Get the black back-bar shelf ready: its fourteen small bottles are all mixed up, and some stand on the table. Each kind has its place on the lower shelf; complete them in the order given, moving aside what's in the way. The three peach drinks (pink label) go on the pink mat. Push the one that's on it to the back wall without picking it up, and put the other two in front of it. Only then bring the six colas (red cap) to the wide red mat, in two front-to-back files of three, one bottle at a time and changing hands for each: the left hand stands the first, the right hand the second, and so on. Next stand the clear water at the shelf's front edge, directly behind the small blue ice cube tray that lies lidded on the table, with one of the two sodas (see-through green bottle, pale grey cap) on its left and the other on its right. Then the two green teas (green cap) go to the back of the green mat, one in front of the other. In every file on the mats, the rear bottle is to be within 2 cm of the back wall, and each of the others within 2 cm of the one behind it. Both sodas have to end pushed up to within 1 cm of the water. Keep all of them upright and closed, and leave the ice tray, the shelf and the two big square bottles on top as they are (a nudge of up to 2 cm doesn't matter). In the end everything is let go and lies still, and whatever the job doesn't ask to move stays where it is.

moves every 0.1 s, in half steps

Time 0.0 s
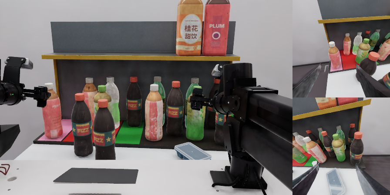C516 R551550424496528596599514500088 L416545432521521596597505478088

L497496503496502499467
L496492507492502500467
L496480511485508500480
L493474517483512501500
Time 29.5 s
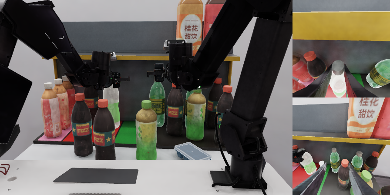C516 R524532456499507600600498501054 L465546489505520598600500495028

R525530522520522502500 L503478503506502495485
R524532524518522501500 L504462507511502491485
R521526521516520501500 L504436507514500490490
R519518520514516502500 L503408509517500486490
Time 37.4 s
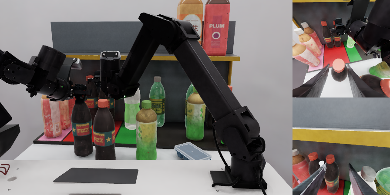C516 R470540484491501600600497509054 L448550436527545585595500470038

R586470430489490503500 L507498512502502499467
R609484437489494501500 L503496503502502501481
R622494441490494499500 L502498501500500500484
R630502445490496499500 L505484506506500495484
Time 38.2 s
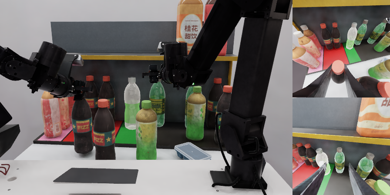C516 R521534460488514598599499512054 L449546438529544585595499469028

R629514447486496498500 L497416570516496488490
R626516449487496496500 L487426605515498492490
R625520448485494495500 L485430625516500495490
R618524450485492495500 L489432639519502491490
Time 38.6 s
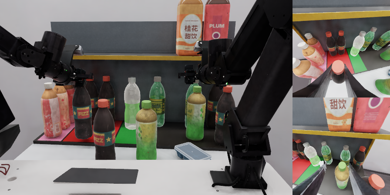C516 R548534450489519597599499511054 L444542456526545586596499471028

R608524454485492495500 L492434644523504492490
R593530462487490496500 L494444630523504492490
R585532469486490498500 L494452615523504494490
R561530485490490499500 L499458585521504494490
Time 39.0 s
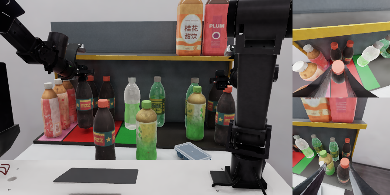C516 R568539443488527596599500512054 L441543478526544586596500471028

R541524496494492498500 L503462566519504493490
R518514501499494498500 L509468540519504491490
R505500504503494497500 L511472526521502492490
R499496504 L507480511514502494490
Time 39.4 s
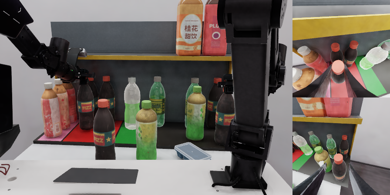C516 R572541443486529595599499515054 L440547482527544586596500470028

R497498503 L503488503507502498490
L504490501504502499527
L501498498500502500527
L501500498500500500520
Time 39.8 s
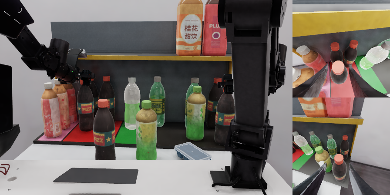C516 R572541443485528595599499516054 L441547482527543586595500470052

hold
hold
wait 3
R498512520 L499496483
R496524541 L499496470500502500500
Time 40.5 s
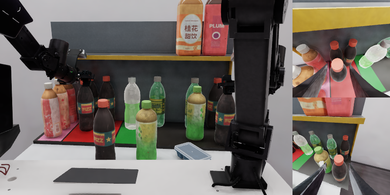C516 R571543445484529594599499517054 L441547480528543586595500469054

R497524545500500500489 L502492444502504499500
R500518542502502501489 L504492426504504499500
R501508525502502501462 L517484403507506498500
R503502511502504501467 L526478387509506497500
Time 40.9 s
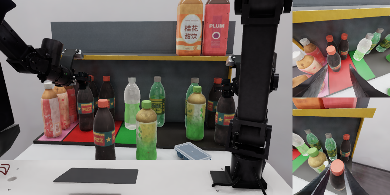C516 R571547451483529594598499518030 L443545463532540586593500464054

R503498503502502501481 L537478378507508496500
R502498501500502500484 L539484378506508495500
R503486505505500497484 L541488379505506497500
R504472507512500495484 L541492381505506497500
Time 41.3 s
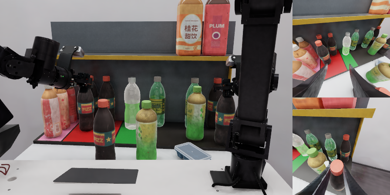C516 R571547452483529594598499518029 L453540438542534584590500456054

R503448509514500494490 L539498386505504497500
R505422512517500493490 L539506393502502499500
R483414495517498493490 L535514412502500499500
R461420476516498495490 L530520428504498499500
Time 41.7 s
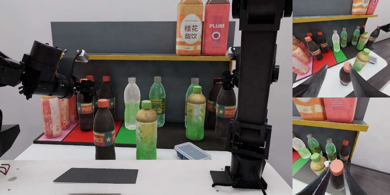C516 R569538451485525596598496517029 L463542418547531583587501450054

R426438454513498500490 L525520451505496497500
R407450442508498502490 L521516471504496495500
R398458456508500507490 L509508490502496494500
R401462474510504507490
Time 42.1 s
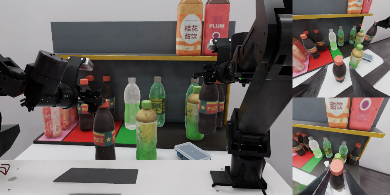C516 R549533441481525595598497521029 L466544412548529583587501450054

R403468502510506509490
R404468521511508512490
R398462540513510512490
R391446555519512514490
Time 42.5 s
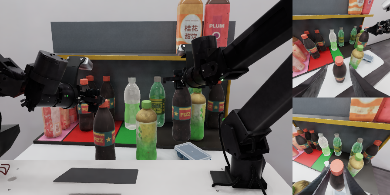C516 R527538443480531593597498522029 L466544412547529584587500451054

R388436564523510515490
R388440566520510517490
R388446566518510516490
R388452564516508517490
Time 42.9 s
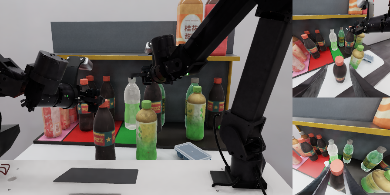C516 R504537454480529594598498522029 L466544412547529584587500451054

R388452564516508517490
R388454564514508515490
R390454567514508515490
R390458565512508514490
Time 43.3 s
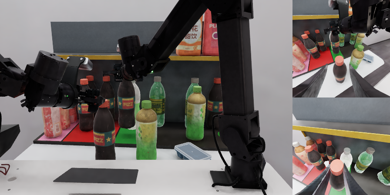C516 R480537466479527594598500522029 L466544412547529584587500451054

R399464565510508514490
R404470563509506511490
R424474556509508511490
R441476549511508512490
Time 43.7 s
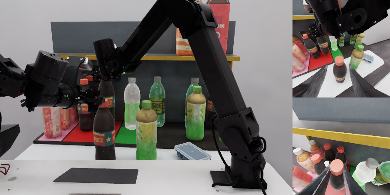C516 R462540476479527594598501522029 L466544412547529584587500451054

R466474536511508512490
R482472526511508512490
R493474517511508512490
R499478510511508512490
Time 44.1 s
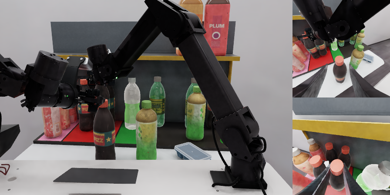C516 R457544480479528594598500522029 L466544412547529584587500451054

R505486506508506507490
R508492502505506504490
R508492500501506502527
R509498499500504500527
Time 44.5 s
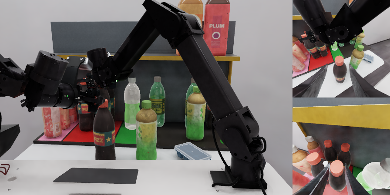C516 R458547480480528594598499521043 L466544412547529584587500451054

R507500498500504500520
R507498498
R506496500
R504496499
R504498499
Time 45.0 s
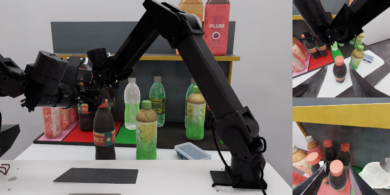C516 R458547480480529594598499521054 L466544412547529584587500451054

R506498500
R504498499
R502498499
hold
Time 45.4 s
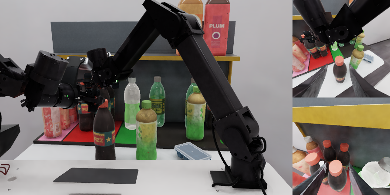C516 R458547480481528594598499520054 L466544412547529584587500451054

hold
R507496483 L509512517
R512494468502500501500 L521524534
R527488454506500502500 L526526537500504500489
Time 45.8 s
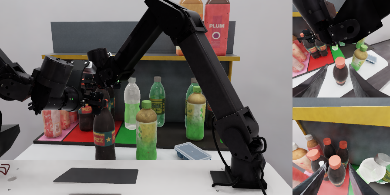C516 R460547475481529594598498520054 L468548416545529584588501453052

R540484450508500502500 L527518533501506498489
R578476463510504503500 L519508518501506498462
R606472474511506504500 L512500508501506498467
R630470494514508502500 L506496502502502499481
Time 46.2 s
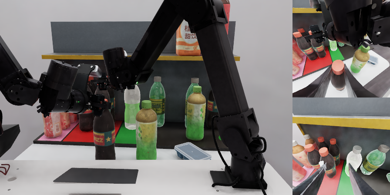C516 R477543467484524596599499517054 L470550420547529583587500451028

R638470508516510503500 L504496499501502498484
R640470515516508503500 L506486502502500494484
R640470515515508500500 L507476504504500489484
R637472517515508500500 L509452505504498487490
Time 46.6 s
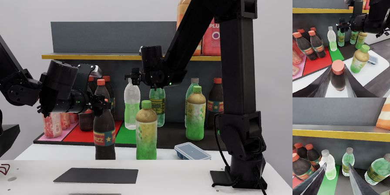C516 R507538470493516599600499507054 L470550420547529583587501450028

R637474519515508500500 L510428507505498483490
R635478518513506500500 L498422529507496483490
R631478517513506498500 L482430547507496485490
R626484518516506496500 L456440575509498490490
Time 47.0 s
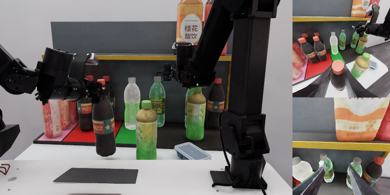C516 R535534473502508600600500498054 L467542426547527584587497452028

R624488519516504496500 L445442592511500491490
R621490520518504497500 L439444603515502492490
R616496523518504497500 L441446605516506495490
R602506523518502497500 L443448606518508495490
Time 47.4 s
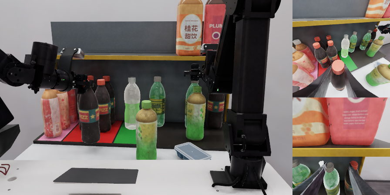C516 R560534477509499600600500491054 L452541445544529585589499454028

R587510524518500495500 L446442607521508494490
R559512520516498496500 L456446595521508492490
R541512517513498498500 L468450584523510492490
R515506511509496499500 L485456562523510494490
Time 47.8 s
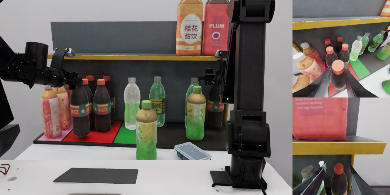C516 R572537480510491599599499490054 L440543461544529585589500454028

R503500505506496500500 L494460546523508494490
R498498501 L504466528521508494490
L509472517521506492490
L510478507516506495490
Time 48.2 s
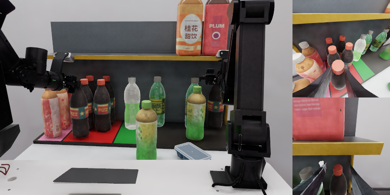C516 R573537481510489599600500490054 L439547464545529584588500453028

R498504501 L506486500509504499490
L504488499504504499527
L503500497500504500527
L503500497500502500520
